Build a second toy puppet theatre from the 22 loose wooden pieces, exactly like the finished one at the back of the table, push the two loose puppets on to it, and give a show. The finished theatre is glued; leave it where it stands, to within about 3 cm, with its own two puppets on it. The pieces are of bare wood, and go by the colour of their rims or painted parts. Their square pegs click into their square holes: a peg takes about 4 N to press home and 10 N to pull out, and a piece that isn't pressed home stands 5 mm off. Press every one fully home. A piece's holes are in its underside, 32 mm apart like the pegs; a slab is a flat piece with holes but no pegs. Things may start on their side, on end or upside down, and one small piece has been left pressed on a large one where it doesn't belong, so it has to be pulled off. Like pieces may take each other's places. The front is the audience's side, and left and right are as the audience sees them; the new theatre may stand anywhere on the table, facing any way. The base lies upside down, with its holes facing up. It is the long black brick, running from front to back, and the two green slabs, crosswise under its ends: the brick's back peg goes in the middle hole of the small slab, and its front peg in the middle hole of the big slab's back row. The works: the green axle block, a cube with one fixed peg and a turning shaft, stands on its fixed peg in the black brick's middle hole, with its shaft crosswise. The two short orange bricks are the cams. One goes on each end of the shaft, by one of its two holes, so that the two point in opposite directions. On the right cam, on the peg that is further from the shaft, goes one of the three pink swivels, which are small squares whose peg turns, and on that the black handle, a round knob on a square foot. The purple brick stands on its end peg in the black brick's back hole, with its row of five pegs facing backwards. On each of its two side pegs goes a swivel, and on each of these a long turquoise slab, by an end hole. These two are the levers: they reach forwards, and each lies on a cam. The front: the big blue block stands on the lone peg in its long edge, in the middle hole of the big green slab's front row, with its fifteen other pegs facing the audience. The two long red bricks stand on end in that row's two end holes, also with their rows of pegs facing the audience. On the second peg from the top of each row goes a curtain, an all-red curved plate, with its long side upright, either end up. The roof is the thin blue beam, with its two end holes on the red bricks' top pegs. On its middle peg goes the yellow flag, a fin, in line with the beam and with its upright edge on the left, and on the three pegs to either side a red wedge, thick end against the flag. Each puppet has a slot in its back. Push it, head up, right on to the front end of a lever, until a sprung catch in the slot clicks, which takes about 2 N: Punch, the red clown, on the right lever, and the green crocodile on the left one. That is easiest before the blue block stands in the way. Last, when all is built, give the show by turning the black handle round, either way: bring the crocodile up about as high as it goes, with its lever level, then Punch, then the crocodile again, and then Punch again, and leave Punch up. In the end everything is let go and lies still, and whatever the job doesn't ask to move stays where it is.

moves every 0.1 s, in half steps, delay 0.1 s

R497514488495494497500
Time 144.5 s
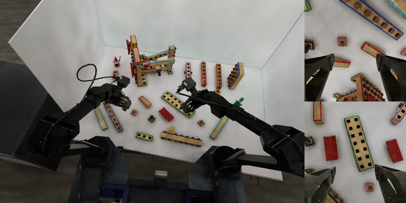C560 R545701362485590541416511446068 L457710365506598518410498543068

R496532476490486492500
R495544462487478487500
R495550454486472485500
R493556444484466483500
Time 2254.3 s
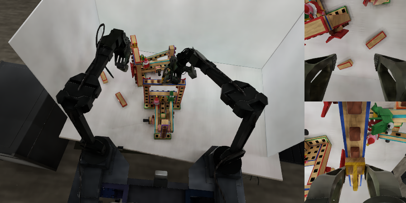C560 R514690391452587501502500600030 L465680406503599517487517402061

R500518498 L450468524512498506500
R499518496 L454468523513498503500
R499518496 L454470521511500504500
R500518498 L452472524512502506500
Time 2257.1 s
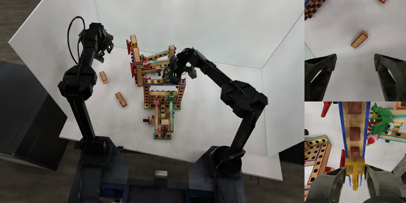C560 R514690391452587501502500600030 L435685424495598519453515413061

R497518497 L464512523501508504500
R500518498 L465514525501508504500
R500518498 L467512524501508504500
R499516496 L464508523501506504500
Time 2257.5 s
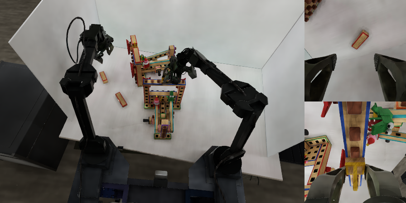C560 R514690391452587501502500600030 L433690427495598517446512417061

R500518498 L466508522502506501500
R500518498 L466510522502508501500
R498520499 L466512522502508501500
R498518499 L464512523501508504500
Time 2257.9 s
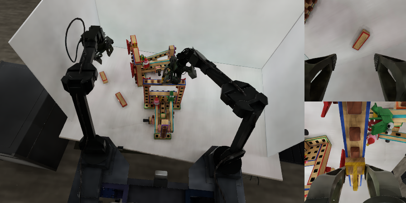C560 R514690391451587501502500600030 L431695429496599515440510421061

R500518498 L466512522500508502500
R501518498 L464512521500508502500
R499520496 L462514521500506502500
R500516498 L461514519501506504500
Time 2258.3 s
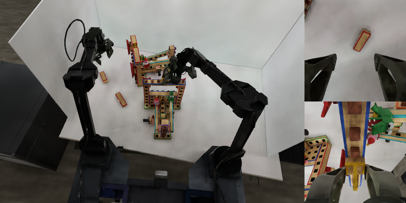C560 R514690391451587501502500600030 L430700432497599512434507425061

R499518496 L463514519500508502500
R500516498 L466512520502508501500
R499518496 L463514519502506501500
R500516498 L465512518502508501500
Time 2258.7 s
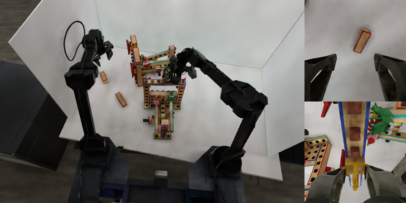C560 R514690391451587501502500600030 L428706434498600509429505430061

R497516497 L465510518502508501500
R499518496 L466508520502508501500
R499518496 L467504518
R500518498 L465506516502504501500
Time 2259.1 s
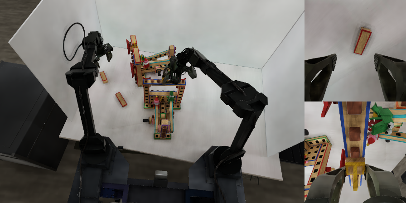C560 R514690391451587501502500600030 L426711435499600507424504435061

R500518498 L464508514502504501500
R499518496 L462514515502506501500
R499518496 L463512517502506501500
R500516498 L463514517502506501500
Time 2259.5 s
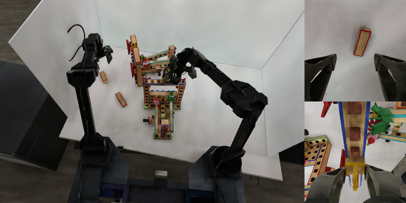C560 R514690391451587501502500600030 L425716436500600505420503440061

R501520498 L463512517502506501500
R501518496 L463512519502508501500
R499518496 L464508514
R500520498 L460508513502504501500
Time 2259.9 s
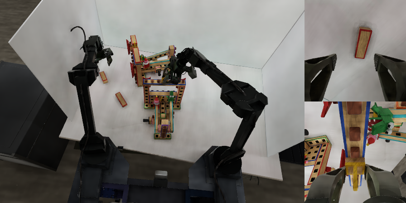C560 R514690391451587501502500600030 L424721437501600503416502446061

R500516498 L458510512502504501500
R497518495 L456512512504504501500
R499518496 L451512511502504501500
R499516496 L451510511502502501500
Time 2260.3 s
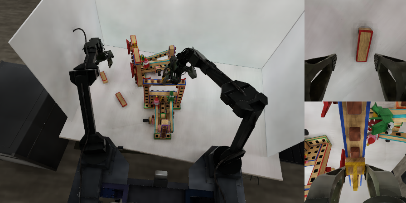C560 R514690391451587501502500600030 L423726438501600501412502452061

R500518498 L447510510502500501500
R499518496 L447506510504500501500
R499518496 L445504511504498501500
R499518496 L443502511504498501500
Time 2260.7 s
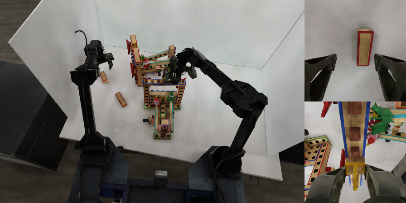C560 R514690391451587501503500600030 L423731438503600499410502457061

R497514497 L445492511505496503500
R500518498 L445494509505492503500
R500516498 L444494507505492503500
R499518496 L447494508507492503500
